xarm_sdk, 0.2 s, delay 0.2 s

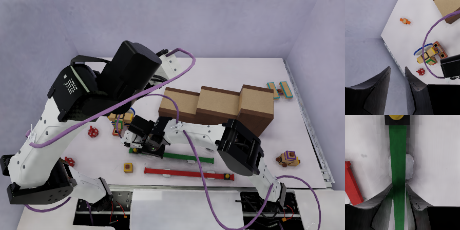R 185 117 18, 4 30 -95, 99 -14 0, 18. L 247 155 409, 82 -9 -57, -53 -50 -68, 22. Camera -110 32 836, 51 2 -86, 1 -100 -2
right.set_servo_cartesian([185.3, 117.3, 17.9, 180.0, -17.6, 81.8])
right.set_gripper_position(182)
left.set_servo_cartesian([247.4, 154.9, 408.8, -129.9, -26.9, -75.4])
left.set_gripper_position(224)

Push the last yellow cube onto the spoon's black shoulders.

right.set_servo_cartesian([185.2, 116.0, 17.8, 180.0, -17.4, 81.8])
right.set_gripper_position(729)
left.set_servo_cartesian([228.6, 177.7, 385.6, -133.7, -22.5, -78.2])
left.set_gripper_position(723)
